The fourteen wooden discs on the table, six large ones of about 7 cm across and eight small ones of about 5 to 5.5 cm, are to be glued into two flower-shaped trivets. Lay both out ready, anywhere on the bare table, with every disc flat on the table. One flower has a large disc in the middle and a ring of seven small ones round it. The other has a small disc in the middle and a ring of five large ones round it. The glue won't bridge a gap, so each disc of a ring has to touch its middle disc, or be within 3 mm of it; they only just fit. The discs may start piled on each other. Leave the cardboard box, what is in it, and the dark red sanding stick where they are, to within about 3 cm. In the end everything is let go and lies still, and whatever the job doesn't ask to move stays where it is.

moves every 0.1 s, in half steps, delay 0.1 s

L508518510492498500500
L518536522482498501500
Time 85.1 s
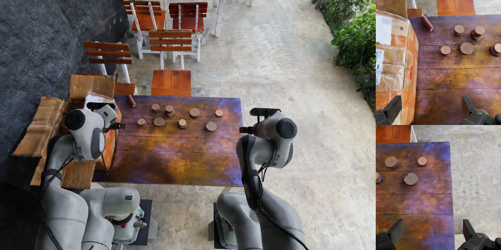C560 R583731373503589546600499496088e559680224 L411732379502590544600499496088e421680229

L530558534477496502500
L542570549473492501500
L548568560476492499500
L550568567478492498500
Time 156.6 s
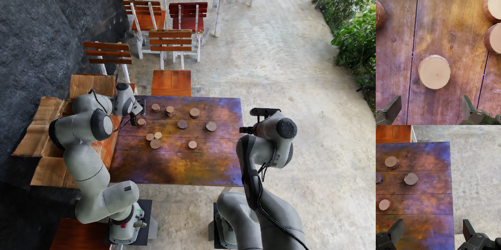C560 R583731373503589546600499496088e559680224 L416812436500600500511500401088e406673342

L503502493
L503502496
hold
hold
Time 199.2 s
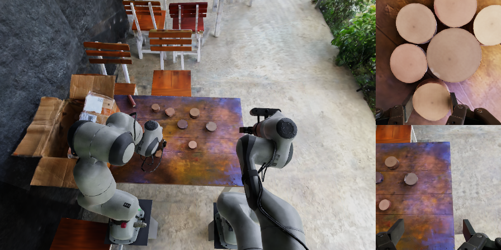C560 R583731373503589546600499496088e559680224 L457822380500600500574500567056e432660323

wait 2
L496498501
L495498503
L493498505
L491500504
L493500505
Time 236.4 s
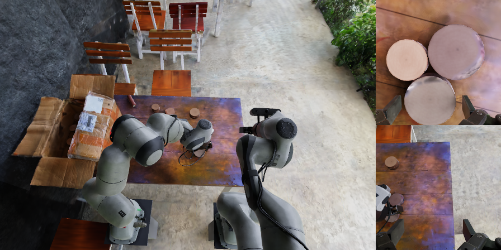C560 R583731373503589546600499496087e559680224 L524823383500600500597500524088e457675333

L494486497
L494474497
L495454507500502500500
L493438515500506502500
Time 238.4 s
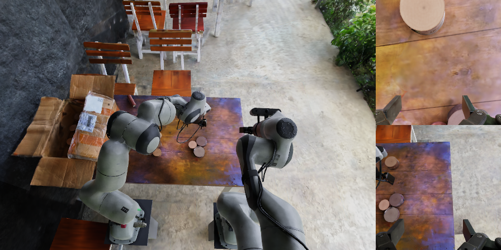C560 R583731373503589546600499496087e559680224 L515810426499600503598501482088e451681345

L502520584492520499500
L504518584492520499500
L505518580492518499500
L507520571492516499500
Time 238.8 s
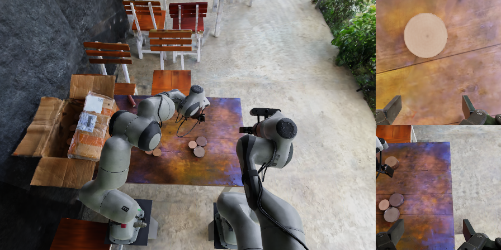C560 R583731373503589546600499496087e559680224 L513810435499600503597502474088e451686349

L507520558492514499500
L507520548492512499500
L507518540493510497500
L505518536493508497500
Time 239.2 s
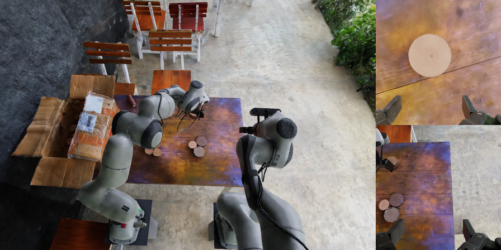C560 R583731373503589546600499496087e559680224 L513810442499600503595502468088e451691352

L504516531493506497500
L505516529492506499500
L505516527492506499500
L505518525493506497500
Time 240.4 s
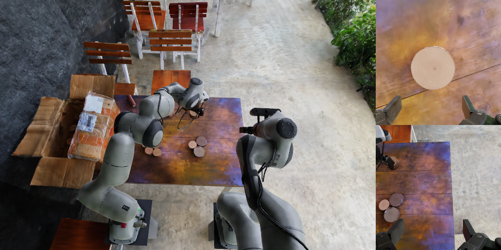C560 R583731373503589546600499496087e559680224 L513812447499600501593501463088e451696356

L506500513
L507494507
L506492501
L503492494
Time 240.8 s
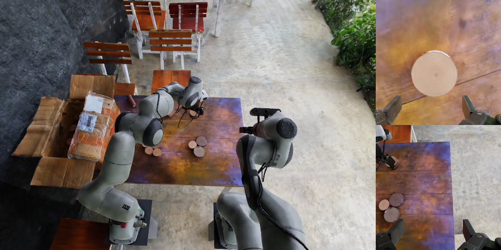C560 R583731373503589546600499496087e559680224 L513813450500600499593499463088e451700358

L499496494
L497498495
L495498495
L497498495
L497498495
L495498495
L494498497
L494498497
L493498497
L494498497
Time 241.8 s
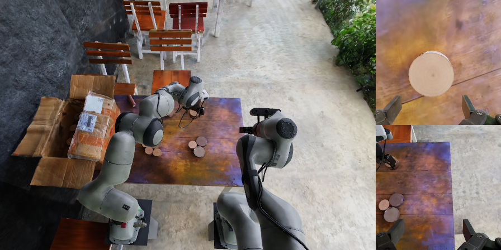C560 R583731373503589546600499496087e559680224 L514813449501600499593499463088e451700358

L494496497
L496496497
L498496498
hold
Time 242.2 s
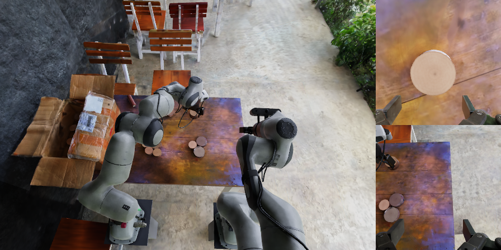C560 R583731373503589546600499496087e559680224 L513813449500600499593500463088e451699357

hold
hold
L504502501
L504502503
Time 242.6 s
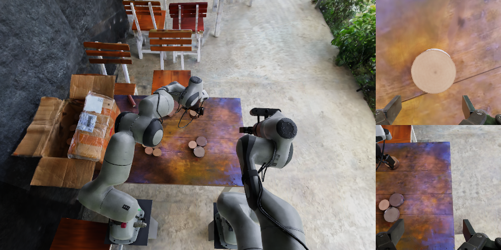C560 R583731373503589546600499496087e559680224 L513812449499600499593500463088e451699357

L504502503
L504502503
L504502503
L511508516
L515514529
L518516534
L521524539
L522530537
L518532532
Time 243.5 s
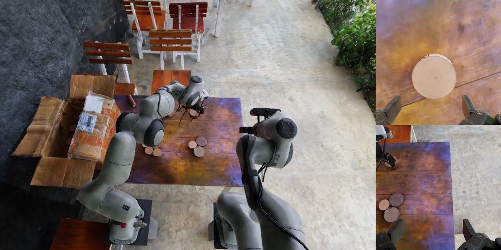C560 R583731373503589546600499496087e559680224 L514813452500600500593500463088e452701358

L517532530
L513526527
L512524525
L512524525
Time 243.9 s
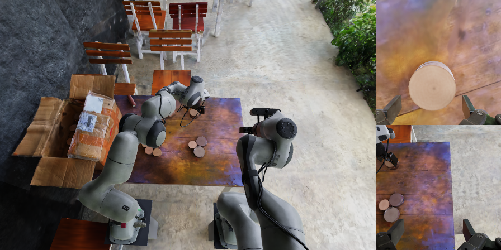C560 R583731373503589546600499496087e559680224 L515816454500600500593500464088e453706359

L510524522
L508522520
L507518516
L506514513
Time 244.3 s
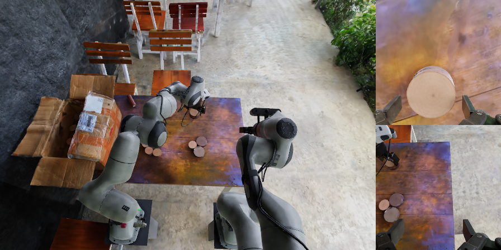C560 R583731373503589546600499496087e559680224 L516817455500600500593500464088e454708360

L504512511
L502510511
L502510511
L504508513
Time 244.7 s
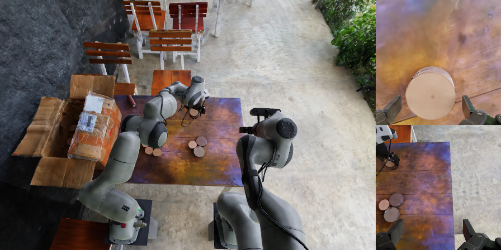C560 R583731373503589546600499496087e559680224 L516818455499600499593500464088e455710360

L507502516
L507494516
L506490511
L503488505
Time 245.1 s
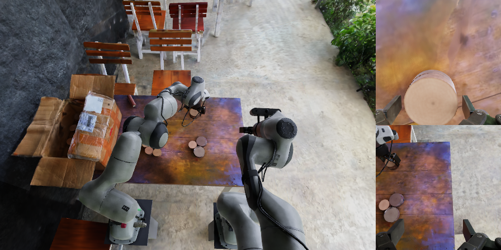C560 R583731373503589546600499496087e559680224 L517820456499600499593500463088e455713361

L502492500
L501496496
L499498494
L499500494
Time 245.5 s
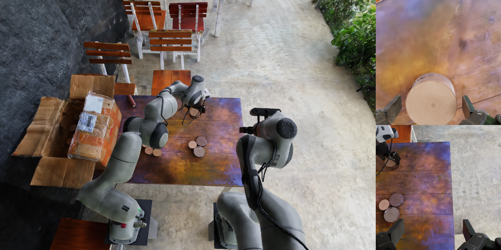C560 R583731373503589546600499496087e559680224 L517819457500600499593500463088e455714361

L499500494
L499500494
L499500494
L499500496
L499500496
L497498495
L497498495
L498498498
L498496498
L498496500
L498496500
L498496500502500500460
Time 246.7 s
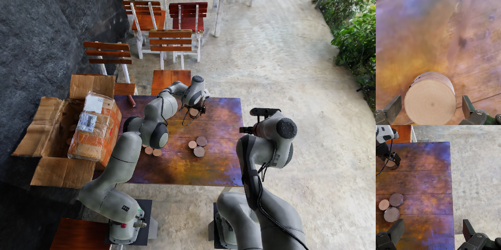C560 R583731373503589546600499496087e559680224 L517819457500600499593500463088e455713361

L498496500500500500460
L498498500500500500460
L500500502502500500460
L500502502502500500460
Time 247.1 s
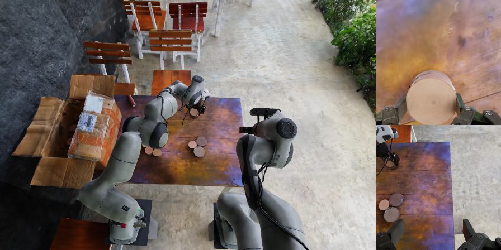C560 R583731373503589546600499496087e559680224 L517819456500600499593500463070e455713361

L499500504502500500460
L499500504
L499500504
L499500504
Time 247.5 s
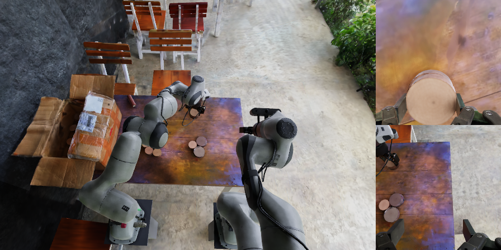C560 R583731373503589546600499496087e559680224 L517819456500600499593500463070e455712361

hold
L500488502
L498474502
L495460483500506500490
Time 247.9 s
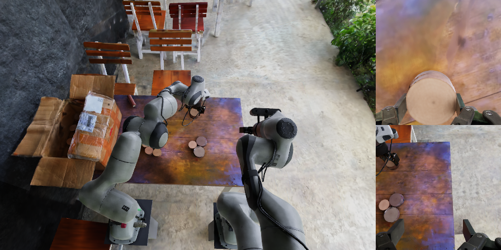C560 R583731373503589546600499496087e559680224 L517819457500600500593500463070e455712361

L490450466500510500490
L484460436498516500490
L478474410498520500490
L475488394498524502490
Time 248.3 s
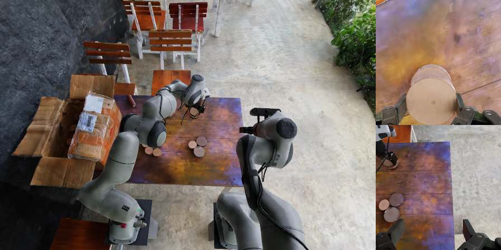C560 R583731373503589546600499496087e559680224 L516813452500600500591500458070e453703358

L478496412498518502490
L476498412500520502490
L476496412500520500490
L477496406502524500490
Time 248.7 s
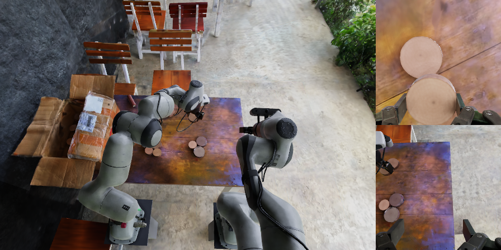C560 R583731373503589546600499496087e559680224 L514813439500600499587499451070e450691353

L478494421502520500490
L479492419502522502490
L479492417502522500490
L480492411502524500490
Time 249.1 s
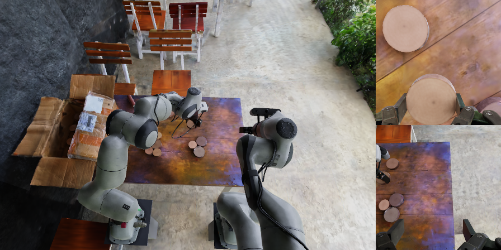C560 R583731373503589546600499496087e559680224 L510814426500600499582499443070e447683348

L483492428502520500490
L484490426502522500490
L484488424504522501490
L483490417504524501490
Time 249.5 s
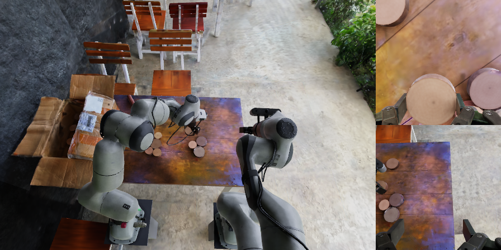C560 R583731373503589546600499496087e559680224 L508815415500600498577499437070e445677344

L486490432504520501490
L487488428504522499490
L487486428504524499490
L485486420504526499490
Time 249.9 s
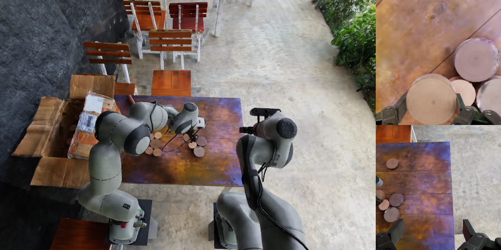C560 R583731373503589546600499496087e559680224 L505815402500600498571499429070e443672337

L488486435504520501490
L488486433504522501490
L488486433504522499490
L491488431504524499490
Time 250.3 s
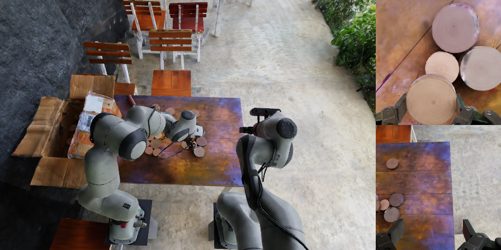C560 R583731373503589546600499496087e559680224 L502816390499600498565499424070e442668333

L494486448504520499490
L497498461504518499490
L504508476504516499490
L509516485504514499490
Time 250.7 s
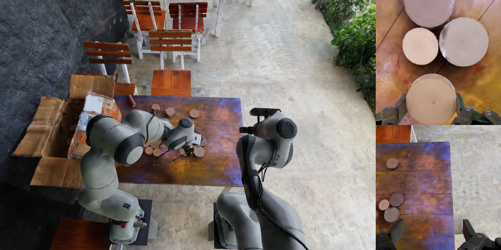C560 R583731373503589546600499496087e559680224 L499817380499600498558499419070e440665328

L513514494504512499490
L521514506505508497490
L530514516505506497490
L532516522
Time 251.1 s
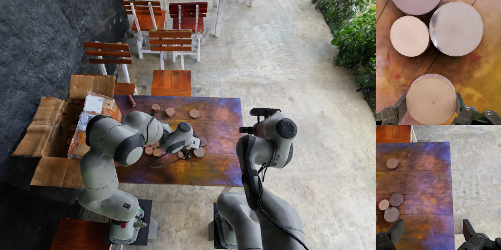C560 R583731373503589546600499496087e559680224 L498819377499600498555499416070e440665328

L534522523
L534520523
L538520524
L543520529
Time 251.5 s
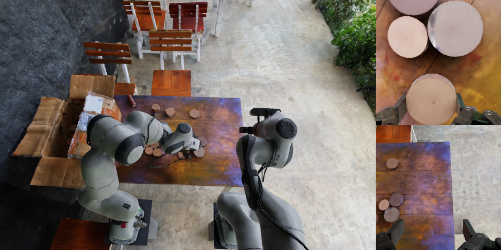C560 R583731373503589546600499496087e559680224 L498821377500600499553499415070e441665329

L545518531
L545516533
L541514530
L538512527
